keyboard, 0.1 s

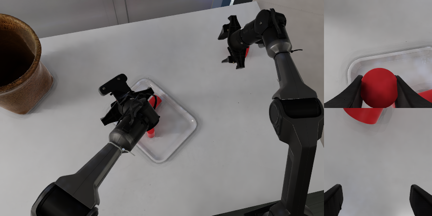R 209 804 521, -31 92 24, 14 29 -95, 74. L -119 788 323, -34 81 47, 81 0 58, 34. Camera 901, 0 93 36, 100 0 0

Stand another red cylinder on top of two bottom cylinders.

R> d12 f1 w5 e3 j1 L> d7 s2 x34
